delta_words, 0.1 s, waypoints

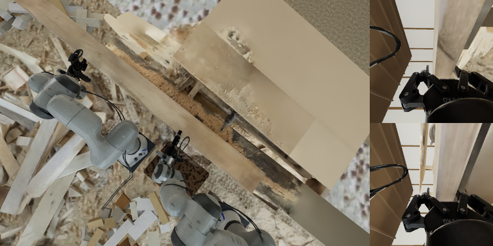R -29 1061 92, 45 0 89, 0 100 -1, 75. L -726 1062 646, 33 0 94, 1 100 0, 76. Camera 1094, 0 99 14, 100 0 0

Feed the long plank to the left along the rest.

R right 1 up 4 away 1 tipaway 0 close 1 L right 1 up 3 away 2 tipaway 1 close 1
